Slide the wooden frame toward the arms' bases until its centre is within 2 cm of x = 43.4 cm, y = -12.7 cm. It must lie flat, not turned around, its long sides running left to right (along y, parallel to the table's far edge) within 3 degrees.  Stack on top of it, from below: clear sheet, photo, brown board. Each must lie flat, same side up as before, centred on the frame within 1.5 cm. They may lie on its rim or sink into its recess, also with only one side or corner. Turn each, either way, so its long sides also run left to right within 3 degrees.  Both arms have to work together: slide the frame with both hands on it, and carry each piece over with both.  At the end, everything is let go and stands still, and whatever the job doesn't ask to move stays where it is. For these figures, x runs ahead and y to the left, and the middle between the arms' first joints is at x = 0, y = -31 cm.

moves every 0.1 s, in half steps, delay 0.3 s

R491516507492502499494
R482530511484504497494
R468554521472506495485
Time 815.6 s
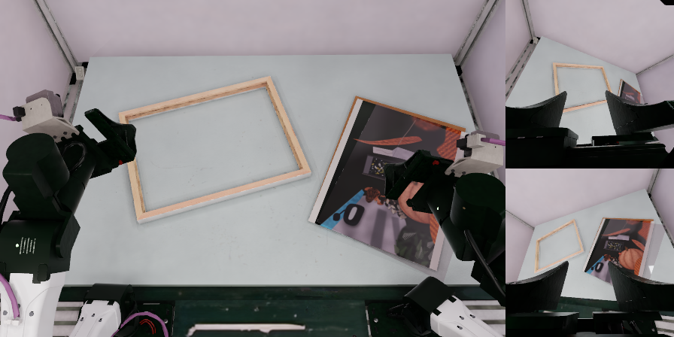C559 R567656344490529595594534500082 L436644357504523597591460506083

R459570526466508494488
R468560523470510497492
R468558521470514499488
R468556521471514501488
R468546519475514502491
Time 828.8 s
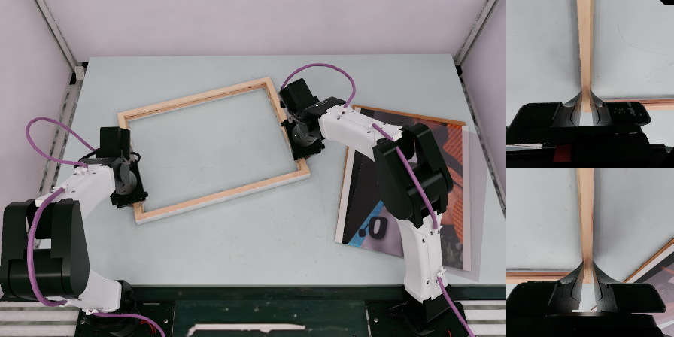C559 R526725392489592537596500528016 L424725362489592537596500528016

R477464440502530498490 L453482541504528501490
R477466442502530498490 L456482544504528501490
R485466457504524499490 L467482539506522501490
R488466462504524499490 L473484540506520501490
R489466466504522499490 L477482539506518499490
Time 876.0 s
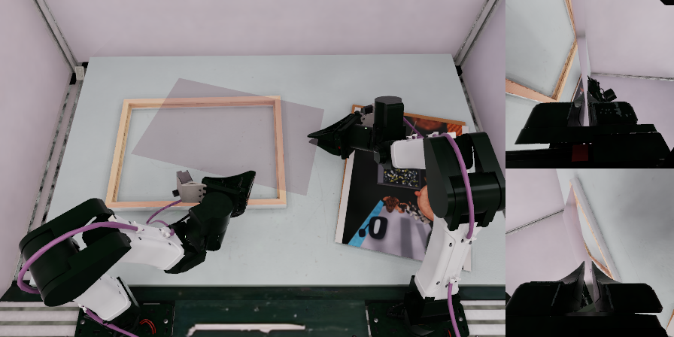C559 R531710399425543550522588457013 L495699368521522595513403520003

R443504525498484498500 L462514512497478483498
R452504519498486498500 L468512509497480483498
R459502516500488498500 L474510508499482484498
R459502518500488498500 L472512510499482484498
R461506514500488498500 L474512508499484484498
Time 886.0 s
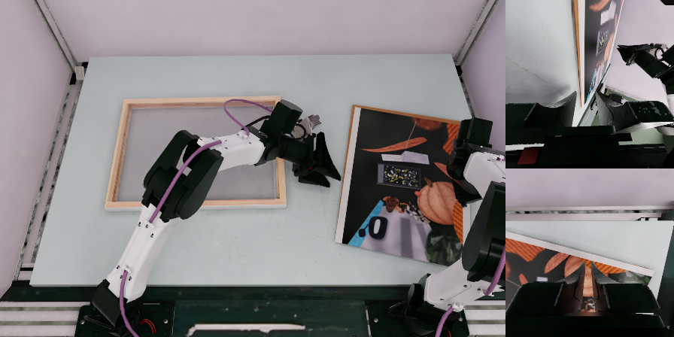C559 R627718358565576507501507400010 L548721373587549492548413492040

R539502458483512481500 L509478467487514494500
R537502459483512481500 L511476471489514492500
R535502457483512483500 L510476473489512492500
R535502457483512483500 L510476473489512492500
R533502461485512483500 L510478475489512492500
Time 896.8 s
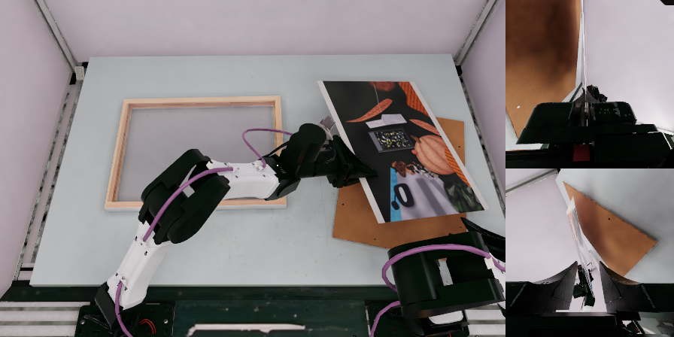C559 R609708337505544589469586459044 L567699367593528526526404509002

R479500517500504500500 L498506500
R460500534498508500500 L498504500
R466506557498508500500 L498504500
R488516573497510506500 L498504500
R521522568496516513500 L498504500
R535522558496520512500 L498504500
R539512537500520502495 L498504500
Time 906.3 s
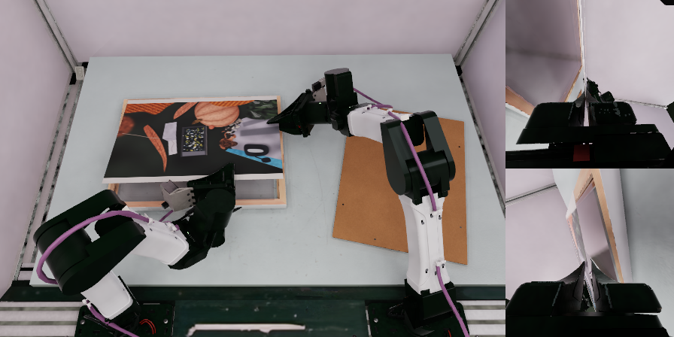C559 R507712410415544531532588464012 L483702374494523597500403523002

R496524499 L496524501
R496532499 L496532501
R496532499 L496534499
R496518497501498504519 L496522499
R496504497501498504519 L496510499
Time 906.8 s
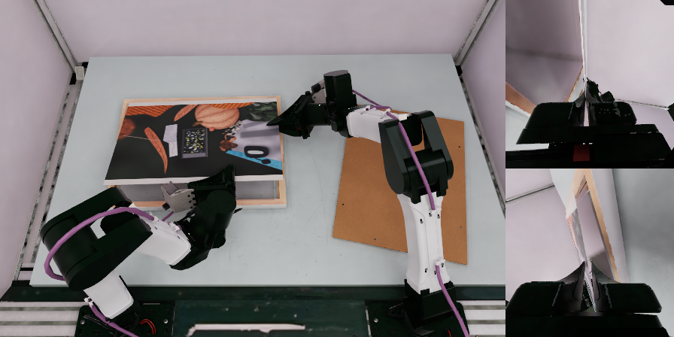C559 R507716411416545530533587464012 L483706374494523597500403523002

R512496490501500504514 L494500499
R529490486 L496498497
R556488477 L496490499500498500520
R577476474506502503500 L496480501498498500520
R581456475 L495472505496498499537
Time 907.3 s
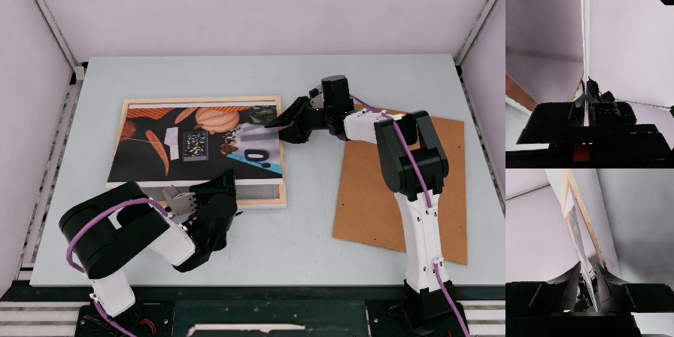C559 R507719409415545529533587463030 L483708374494523597500403523002

R574436482504504499500 L497458508497498495522
R565424476507500495500 L503474509491504494515
R562416470509496493500 L509492510487510494500
R564428456510494489500 L515512507481518493500
R569446449509492485500 L520518503479522492500
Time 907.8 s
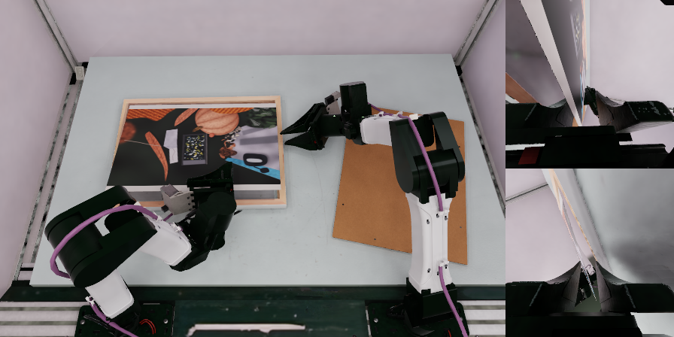C559 R518718405416546528534585460029 L482706374493525597502403525040

R576468442505492481500 L524514502479524491500
R579480440504492478500 L528510501480524489500
R577486438504492476495 L528508501482524489500
R577488438504492476495 L530508501482524489500
R577490438507492473495 L530504503483526491500
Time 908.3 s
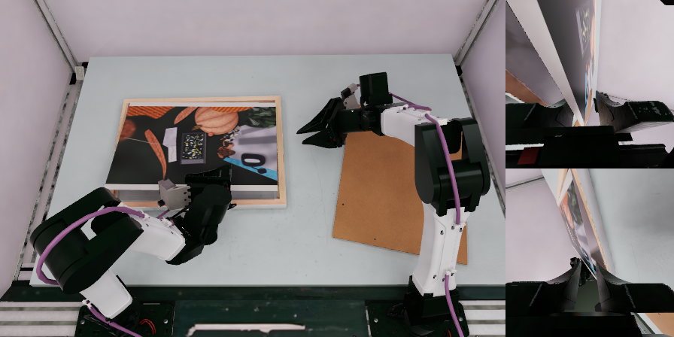C559 R529709397419553525544583465029 L481711374500538593507408537041

R579492440507492473500 L532502503483526491500
R579494438507494471500 L531502495483528493500
R579494438505494470500 L533502485485528493500
R579496438505494470495 L530496462489522494500
R581494438505494470495 L526494441493518495500
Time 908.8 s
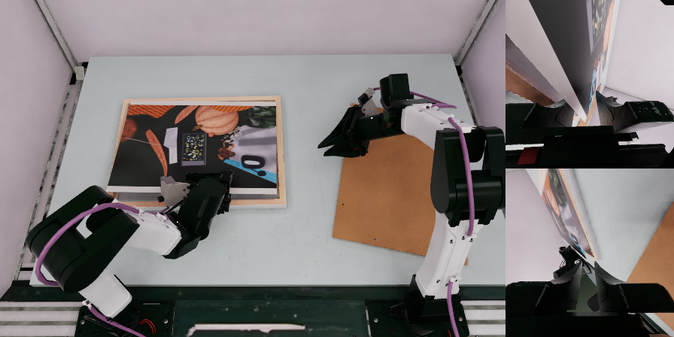C559 R540708388424562520555577469025 L482717373510548587511413548041

R581498438505492470495 L518494426495512495500
R581498436503492470500 L514496415495508495500
R575500439503492470500 L514466439497506493500
R570500443503494472500 L516436464499506494500
R561500449504496476500 L515422482499508494500
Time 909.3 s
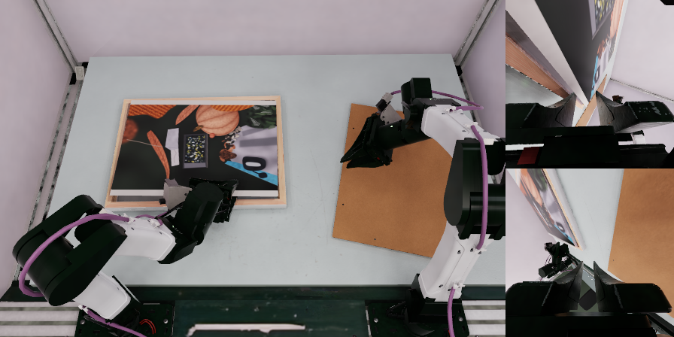C559 R554707377434573517569568474019 L486718363521553582517415551041

R565500448504496476500 L539440498499522496500
R570502443502496474500 L564466506496536497500
R577504440503494472495 L579490511496550499500
R577506436503494470495 L587494516497558495500
R577510436503492470495 L596476520504562490500
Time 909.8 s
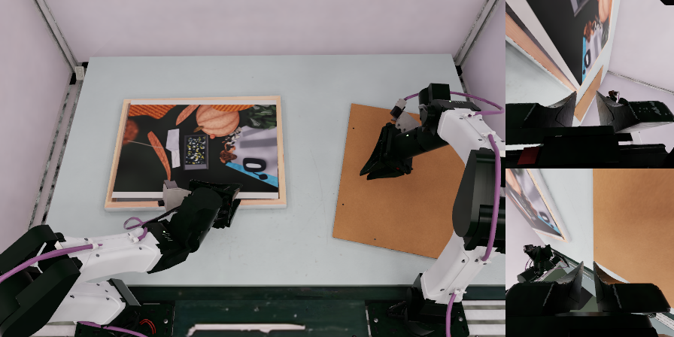C559 R564708369443581515578559479019 L490708359529552581519414548041

R578512434501492468500 L606460523507564483500
R579512436501492468495 L612452522509566481500
R579514436501494468500 L608454520509566481500
R580514434501494468500 L602456519509566483500
R578514434501492468500 L601460515509568483500
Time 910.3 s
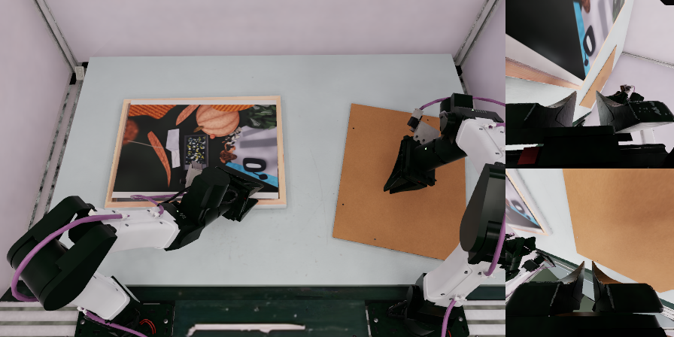C559 R577709360455588514587547484013 L503713363550557565535418545041

R577514436501492468500 L597464514509568483500
R577516436501492470500 L593470511507566485500
R577518436499492469500 L588478508504566487500
R577522436499492469500 L585484504504566488500
R575526437499492469500 L583488503502566488500
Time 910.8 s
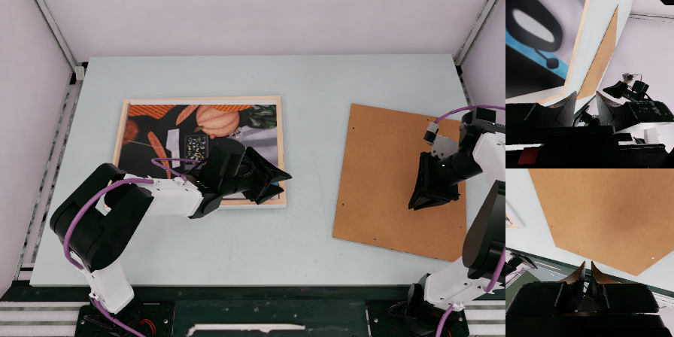C559 R589711350469594513594533490010 L519711369572553545544415530041

R575528437501492470500 L579492501502566490500
R574530441503492468500 L575500500500566490500
R573530449503492468500 L567504497499564492500
R558524465504494474495 L546502489497550493500
R553520472504496476495 L535504483495544493500
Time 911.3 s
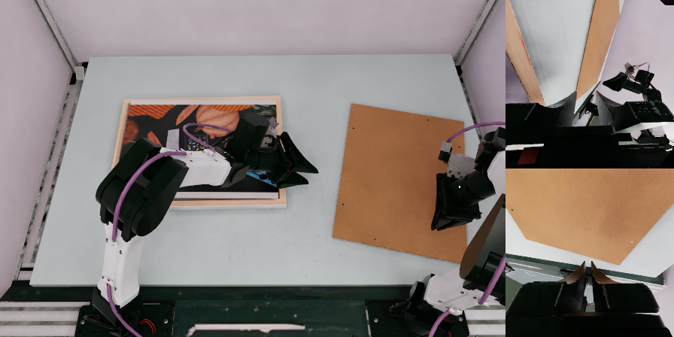C559 R601715338480597511598520494010 L535713374585550518548413511041

R547518475504498478500 L530500481495540493500
R545516475504498478500 L534498487495538491500
R540514476503500480500 L530496489495534493500
R536512480503500482500 L523494485495530493500
R532512481503502484496 L519490485495526493500
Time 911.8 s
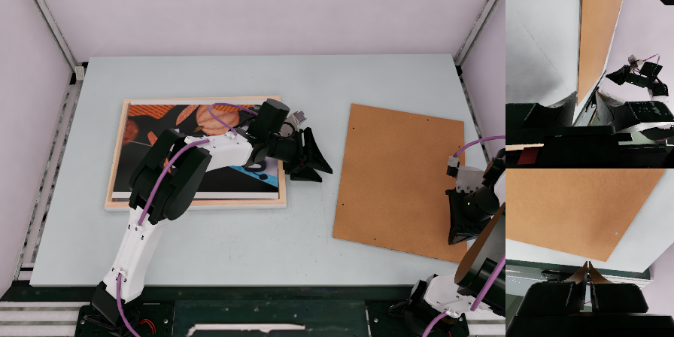C559 R608719333489599511599511499001 L544718376587549499549413499041

R530510481502502486500 L517488485495524493500
R527510482502504486500 L519488485493522493500
R527510482502504486500 L519488485493522493500
R523508483500504488500 L519488483493520493500
R521506485502504488508 L513484480493518493500
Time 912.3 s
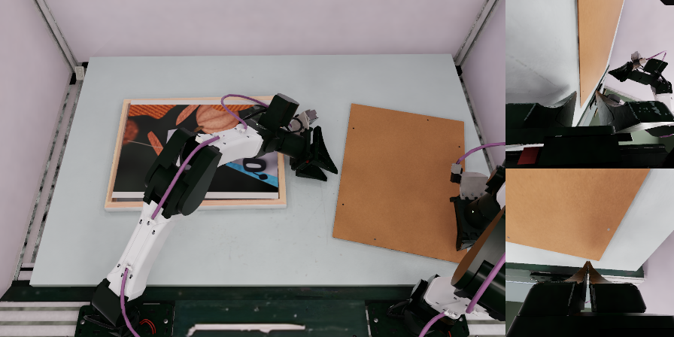C559 R612720331493599512600507502000 L546720378587549491548413494041

R516504488502506490500 L510480477493514493500
R514504488502506490500 L509476479493512493500
R512504490501506492500 L511474482495512491500
R512504490501506492500 L511472482495512491500
R510502491501506494500 L511474482495512491500
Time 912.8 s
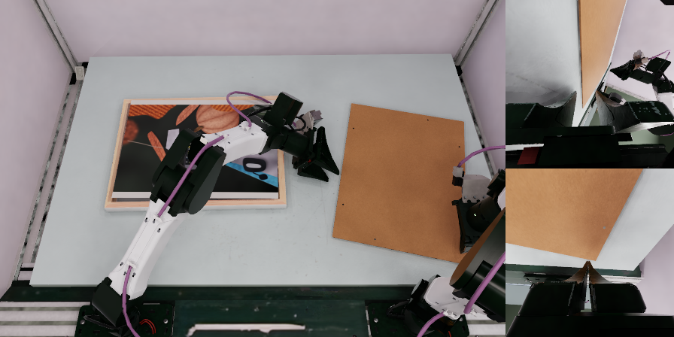C559 R613721330495599512600504503000 L547722378586549486549413493041

R507500495501504496500 L511478484495510491500
R504500499 L507486485497506495500
L504494488
L501500494
hold
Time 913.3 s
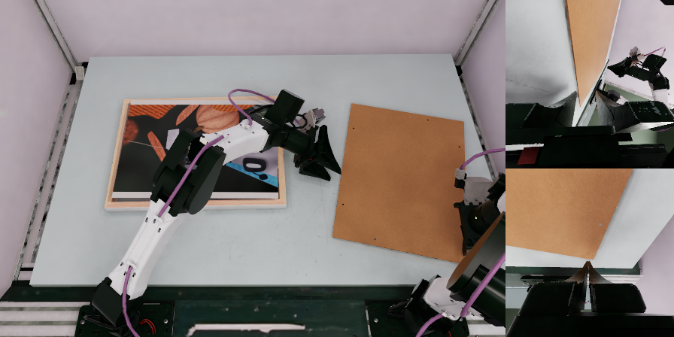C559 R615722329499599513600501501000 L549719377587546482545411492041

hold
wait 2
R498514500 L500512502
R500528500 L504524503
R500538500 L506536503
R504544503 L508546501
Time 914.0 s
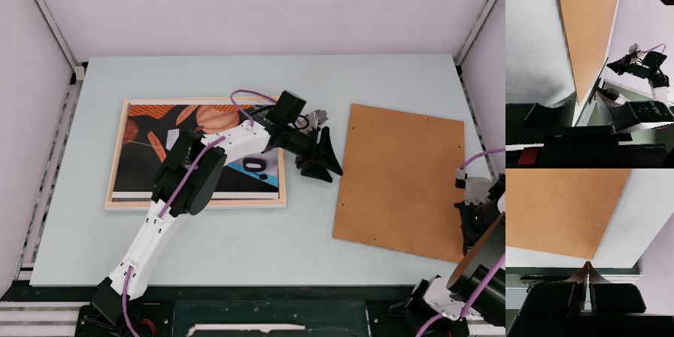C559 R615722329499599513600500501000 L549719376587545480545411492041

R505538505 L508542501
R507532507 L510532502
R507520509 L508518503
R507520507 L506518503
R507518509 L504518503
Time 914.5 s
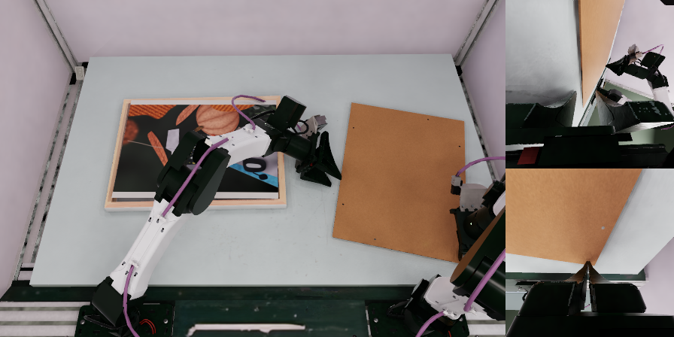C559 R614727327498599511600501500000 L549724375587545480545411492041

R507516509 L504518501
R507516509 L513518496
R507516509 L520518491
R507516509 L525518486
R507516509 L527518484
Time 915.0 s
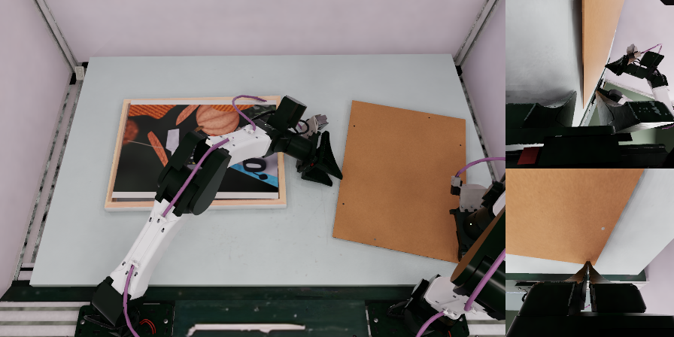C559 R614728327499599512600501500000 L550724376587544480544410492041

R507516509 L527518484
R507516509 L527518486
R507514507 L519504493497496495500
R507512507 L511492498494496487500
R507510509 L504478503493496481500
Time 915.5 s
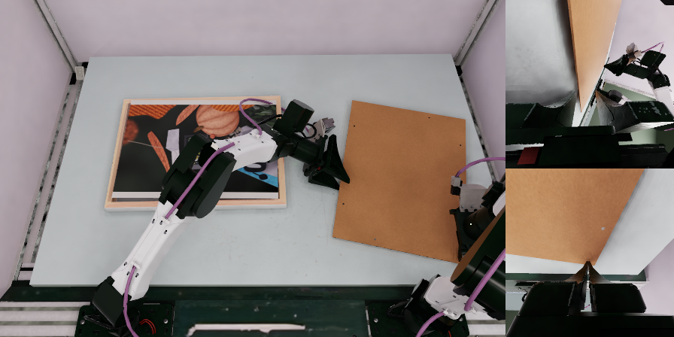C559 R614728327499599512600501500000 L554724373588543479543410491041

R507508509 L502466502492498474500
R507508509 L504448503493498470495
R507508509 L506432501493500468495
R507508509 L508414499494500465493
R507508509 L511394498494504461500
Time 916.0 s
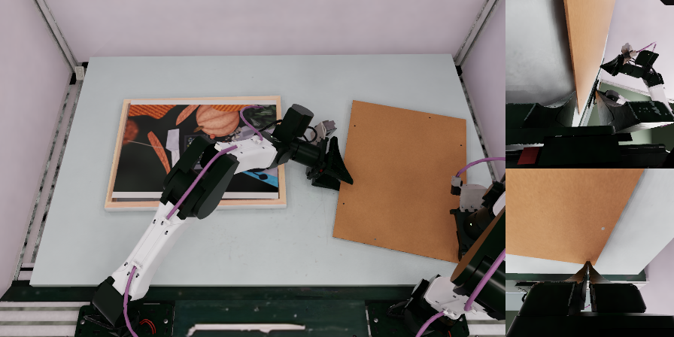C559 R615728327499599512600501500000 L556724372591536480536407495040

R505508509 L524404492500506465495
R505508509 L537414484505508470500
R505510509 L549432476506508477500
R503510509 L558448467507508483500
R503510509 L552460466507510493480
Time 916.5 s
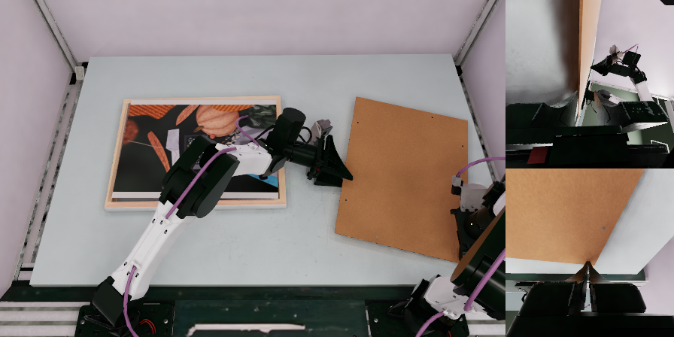C559 R615727327499599511600501500000 L557719373595524482525403502033

R499510508 L541466470510510502480
R499488508 L524468488510506502473
R494468509503500505500 L516470499510502500486
R494438509505506507514 L516468499511502496493
R494410511507512509506 L514472498509500497500
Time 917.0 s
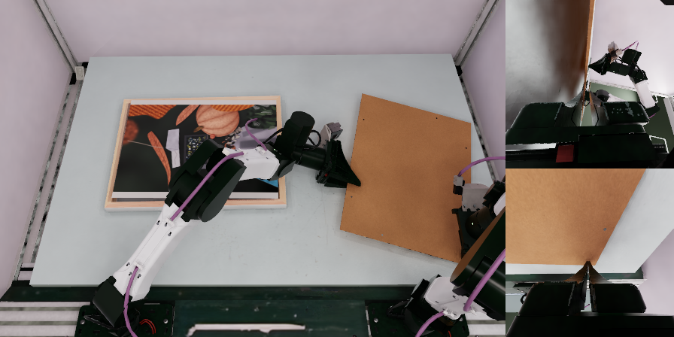C559 R616727327501599511600499499000 L562719369595522479523403503010

R496392512511516510500 L510476500
R491420507506514511500 L510476500
R482426499505518517500 L510462502
R476424496507522521500 L510448504
R480414501511526522500 L507440505
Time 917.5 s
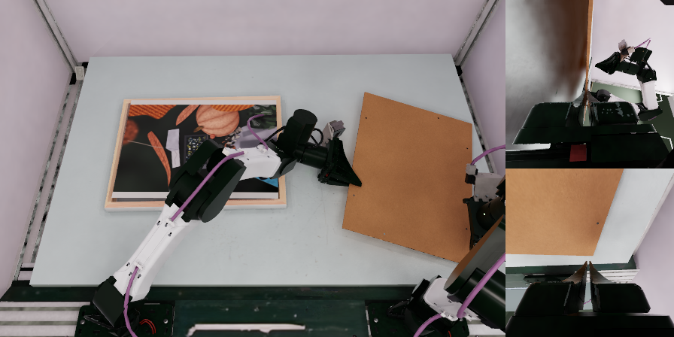C559 R618716329502599516600499495003 L563718369595522478522403499004

R483404505515534523506 L504426511
R477402504516538525506 L501410516
R473424504518542529506 L502396523
R471446505519544532500 L499384528
R468470507521544534505 L500394526503494496497
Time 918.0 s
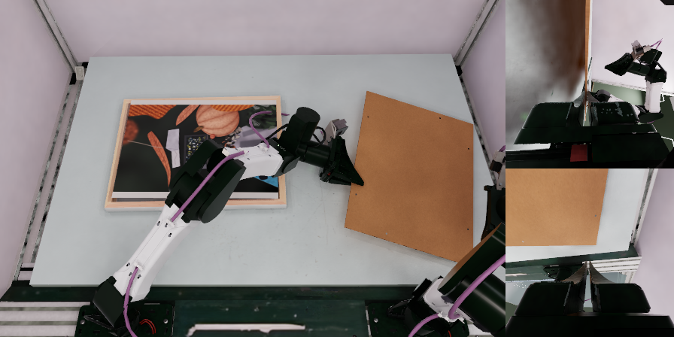C559 R618701329497598521597508477006 L564715369595524478524403497004

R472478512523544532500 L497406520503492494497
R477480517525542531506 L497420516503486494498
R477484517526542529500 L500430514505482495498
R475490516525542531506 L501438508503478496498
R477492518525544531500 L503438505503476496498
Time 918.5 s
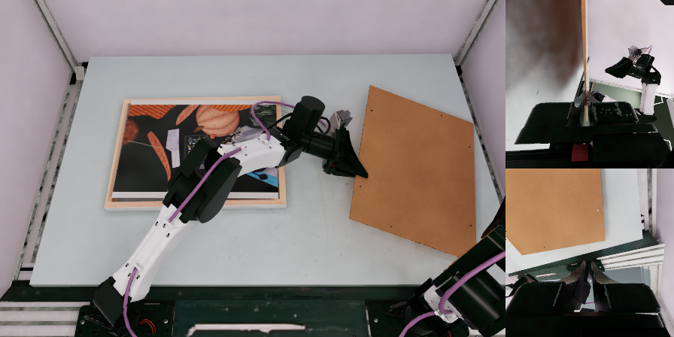C559 R616695328490594533584525452012 L565708371594525479525403498003

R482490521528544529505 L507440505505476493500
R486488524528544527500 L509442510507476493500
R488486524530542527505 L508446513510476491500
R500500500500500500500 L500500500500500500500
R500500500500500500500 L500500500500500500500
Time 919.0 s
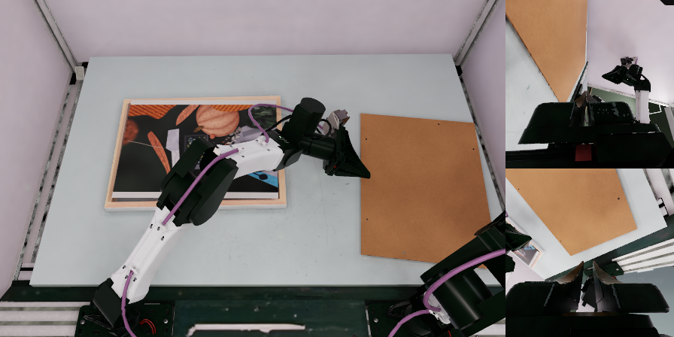C559 R613695328488589544565541436019 L565706369595528487529404503000

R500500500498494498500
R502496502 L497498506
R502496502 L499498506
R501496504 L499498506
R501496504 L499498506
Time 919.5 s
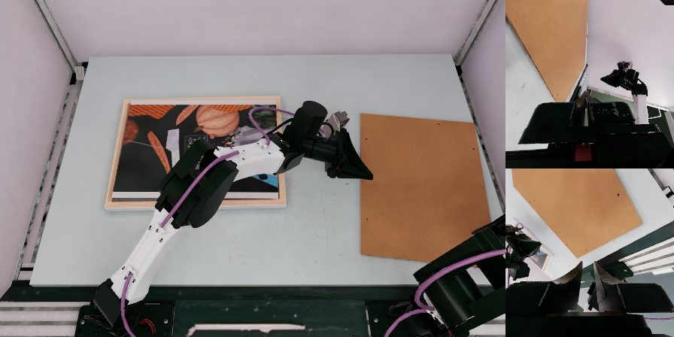C559 R612696328488587548556546431022 L566706368595529490530405504000

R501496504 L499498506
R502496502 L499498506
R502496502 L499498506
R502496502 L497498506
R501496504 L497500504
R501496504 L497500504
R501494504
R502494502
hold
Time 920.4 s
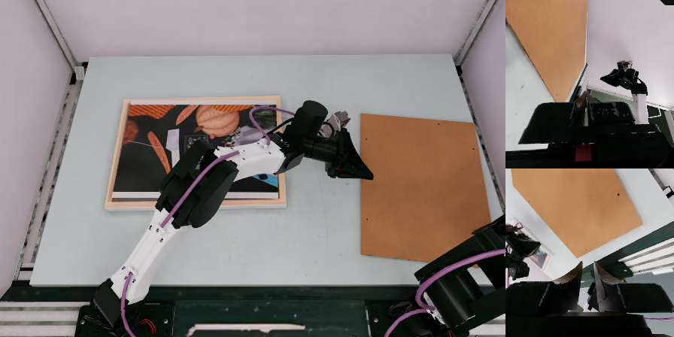C559 R612696328488587548556546431022 L566705368595529489530405504000

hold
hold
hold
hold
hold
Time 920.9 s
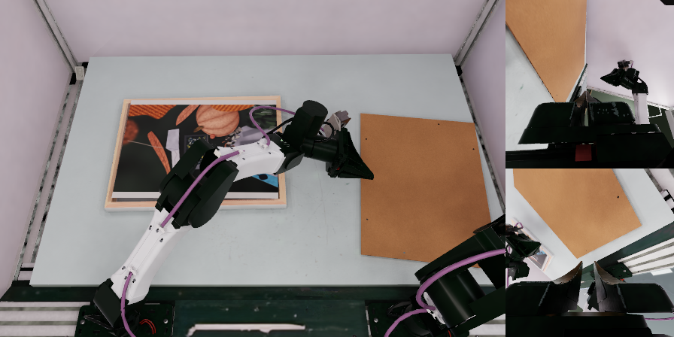C559 R613695328488587549557546432022 L567705368595528490529404503000

hold
R502502500499492496500 L498504498500500502514
R506502499497486493500 L496504497499500504506
R514502498494474489500 L494506497501500506508
R519502497490462484500 L492508497501500508500
R521502495489454480495 L491510494500500510509
R522506489487450478495 L489508494502500512507
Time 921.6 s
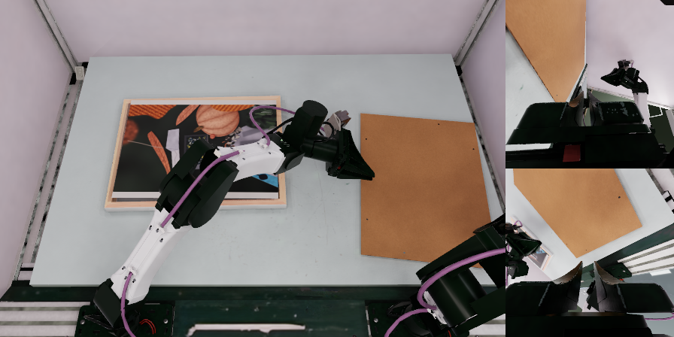C559 R613695328487587548560546434022 L567705368595529490529404502005

R523506485485450477495 L489508494502500512511
R523508483483450477500 L488506496502498512507
R523508483483448477495 L488502498504498511510
R523508483484448475495 L490502498504498511507
R523514483484448475495 L488502498504498511511
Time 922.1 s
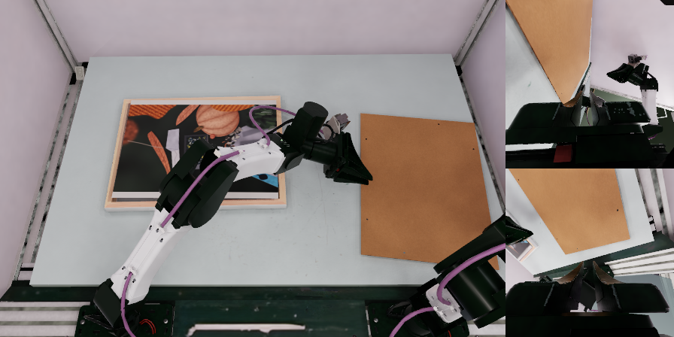C559 R618695329484589543578538451018 L565708367594533488533406501018

R525520484484448475500 L488504498504496513507
R525532484483448477500 L490506500504496511507
R529540484484448475500 L490510500504496511500
R533546487484448475495 L490510500504496511500
R533554487484448473495 L490516498504496511500
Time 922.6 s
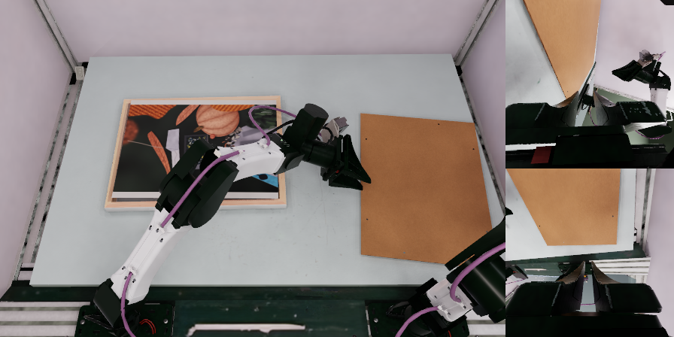C559 R621696328483593533594525475012 L564712366592538488538407499032

R529568484484448475500 L488520498502496511505
R529578484484448475500 L488524498502496511500
R525560486487462480500 L490518498501496508500
R526558490489468482500 L492518499499496508500
R524554492491472482500 L492518499499496508500
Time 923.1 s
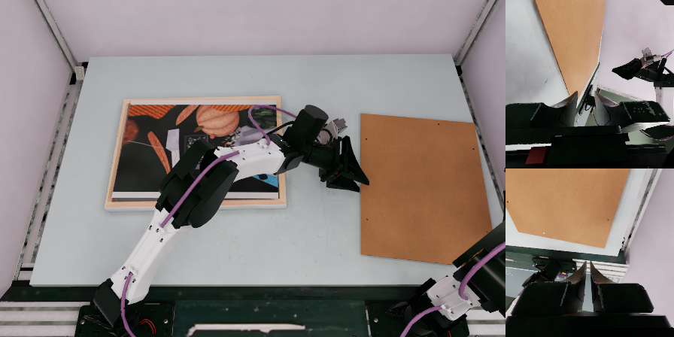C559 R625704328486596523599514504006 L563714366591541489540409496036

R518556491490474484500 L492520499499496508500
R514552490488476486500 L492522497499496508500
R514542490490480486500 L492522497499496508500
R513536492492484489495 L492522499499496508500
R510534489491486490495 L494520499499496508500
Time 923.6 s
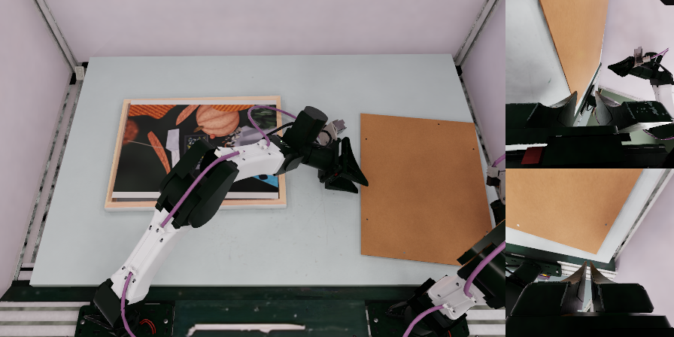C559 R628714327489598518597507523006 L562716366590542489541409495038

R508534489491488490500 L494520499499496508500
R504534487489488492500 L494522499499496508500
R502534486489488492500 L494522497497496508500
R502528488491490492500 L494522497497496508500
R500522488491494494500 L494522497497496508500
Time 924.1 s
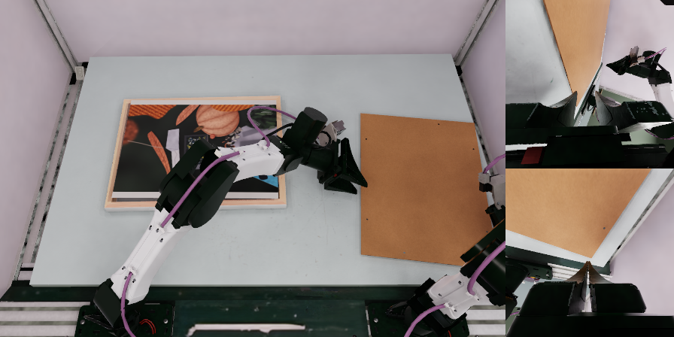C559 R630717327492598517595503530000 L562716366590542489542409495038

R500516488491496494500 L494522497497496508500
R498514488490498496500 L494522497497496508500
R496514485492498497500 L494522497497496508500
R496514485492498497500 L494520497497498508500
R496512487492498499500 L496514497497498506500
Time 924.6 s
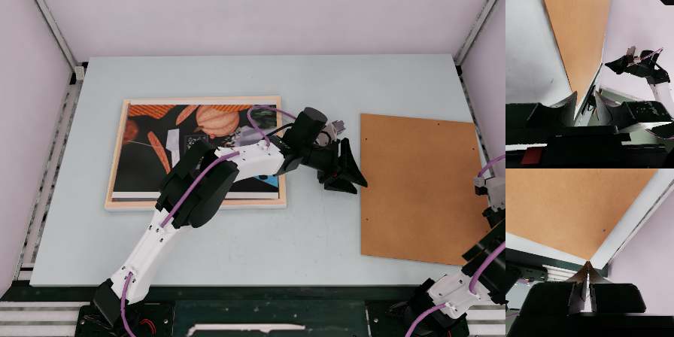C559 R631720328493599516594501534000 L562716366590542490542409495038

R499506492 L498508498
hold
hold
hold
hold
